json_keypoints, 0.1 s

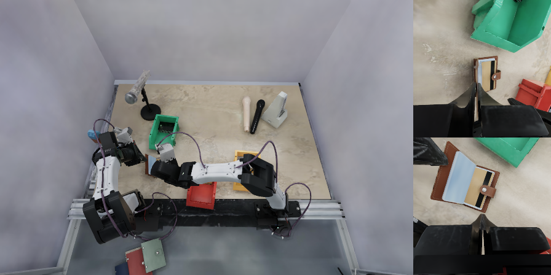R 157 189 74, 59 44 -68, 49 -86 -13, 0. L 214 302 78, 52 -32 -79, 14 -88 45, 2. Camera -161 20 962, 48 -1 -87, 0 -100 1
{"right": {"points": [86.2, 136.6, 155.8, 151.9, 197.7, 75.5, 161.7, 180.5, 72.9]}, "left": {"points": [150.8, 340.8, 172.4, 215.4, 292.7, 82.8, 212.2, 312.1, 72.8]}}

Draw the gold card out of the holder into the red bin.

{"right": {"points": [82.3, 152.8, 157.8, 151.2, 215.0, 81.1, 160.6, 197.6, 78.1]}, "left": {"points": [151.6, 339.7, 167.4, 215.3, 289.1, 78.6, 212.7, 306.5, 69.1]}}
